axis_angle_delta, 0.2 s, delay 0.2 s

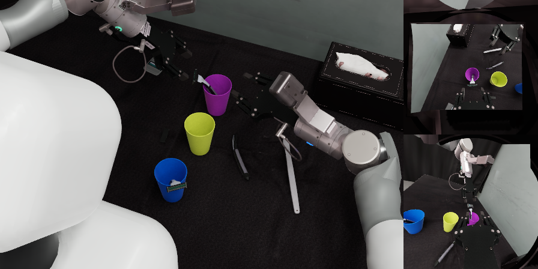R 543 -35 184, 33 94 -9, 89 -28 37, 33. L 588 112 144, 26 -59 -76, -95 -30 -9, 52. Camera -115 -229 938, 55 24 -80, 39 -92 0

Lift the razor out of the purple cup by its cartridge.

right position: 0.1 0.1 0.3; rotation: 0.43 -0.76 0.48 4.0; gripper: 3.4
left position: 0.0 0.0 0.0; rotation: -0.46 -0.03 0.89 0.1; gripper: 5.3
